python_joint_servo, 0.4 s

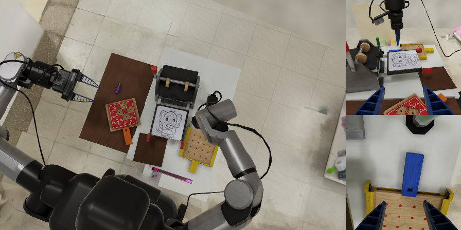R joints -113 -59 102 -86 66 -73 123, 428 -174 85, 4 1 -100, 22 -98 0, 48. L joints -26 92 -25 -78 -9 -86 10, 349 266 237, 8 -97 -21, -100 -9 0, 49. Camera 228 -119 1245, 16 8 -98, 41 -91 0
right.servo_j([-1.968, -1.038, 1.777, -1.505, 1.146, -1.268, 2.139])
right.gripper.move(0.048)
left.servo_j([-0.450, 1.609, -0.436, -1.364, -0.153, -1.502, 0.170])
left.gripper.move(0.049)

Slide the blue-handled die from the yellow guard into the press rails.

right.servo_j([-1.929, -1.011, 1.794, -1.445, 1.153, -1.232, 2.174])
left.gripper.move(0.050)
